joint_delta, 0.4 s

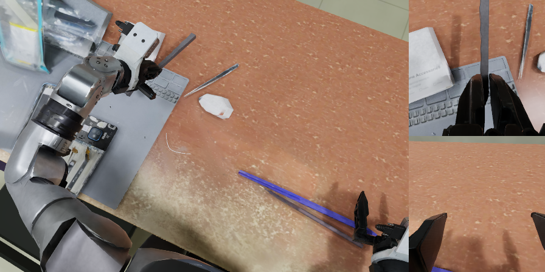R joints 1 -9 -23 -23 5 36 37, 297 -205 89, 90 27 -35, 27 -96 -4, 81. L joints -22 61 -1 7 -47 52 -19, 330 286 72, 65 -17 -74, -23 -97 3, 7. Camera 65 27 731, 27 15 -95, 49 -87 0

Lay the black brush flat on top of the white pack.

L409433546635512555644493
